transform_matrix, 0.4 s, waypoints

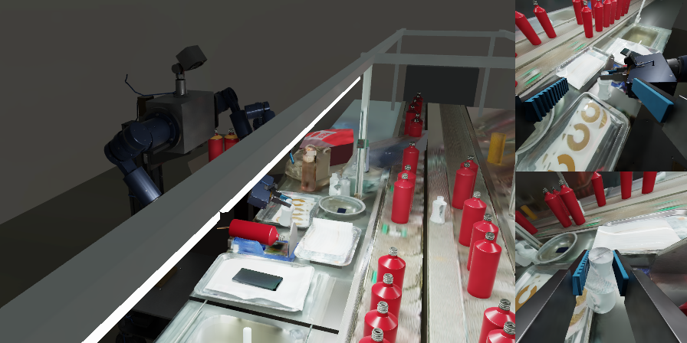R 498 -74 144, 86 27 -43, 16 -95 -28, 26. L 439 38 272, 47 -67 -57, -82 -57 0, 79. Camera 950 -1677 881, -32 88 -34, 94 34 0
right matrix: 0.479 0.160 0.863 0.498 -0.170 -0.948 0.270 -0.074 0.861 -0.276 -0.427 0.144; gripper: 0.026
left matrix: 0.324 -0.820 0.472 0.439 -0.470 -0.572 -0.672 0.038 0.821 -0.004 -0.571 0.272; gripper: 0.079

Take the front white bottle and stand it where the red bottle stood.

right matrix: 0.312 0.124 0.942 0.485 0.027 -0.992 0.122 -0.084 0.950 -0.013 -0.313 0.162; gripper: 0.012
left matrix: 0.324 -0.820 0.472 0.439 -0.471 -0.572 -0.672 0.038 0.821 -0.005 -0.571 0.272
